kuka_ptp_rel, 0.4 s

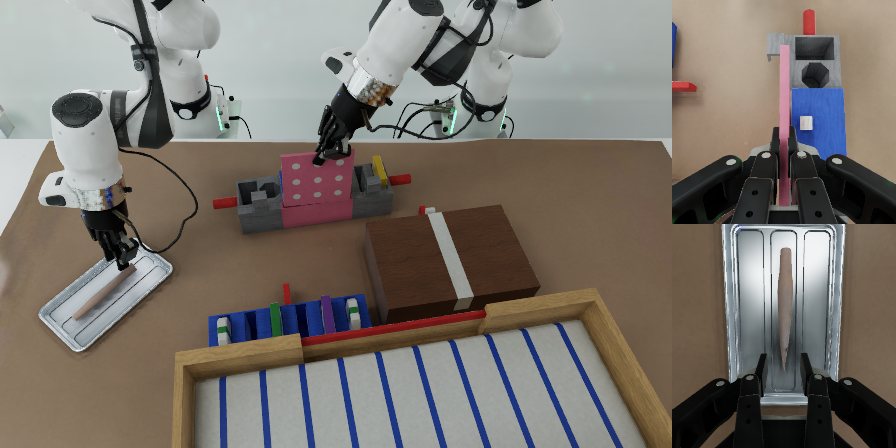R joints -10 4 7 -135 -15 148 48, 547 -445 70, 17 -15 -97, -61 -80 2, 35. L joints -29 -7 -19 -129 -32 144 58, 402 -40 207, 8 -48 -87, -99 -17 0, 8. Camera 1060 -13 860, -60 1 -80, 1 100 0

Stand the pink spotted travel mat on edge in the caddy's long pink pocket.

R: PTP_REL {A1 0.15, A2 -1.10, A3 0.00, A4 -0.06, A5 0.55, A6 -1.01, A7 -0.41}
R: GRIP(34.9)
L: PTP_REL {A1 -0.28, A2 0.59, A3 0.02, A4 -0.65, A5 -0.58, A6 1.18, A7 0.69}
L: GRIP(0.1)
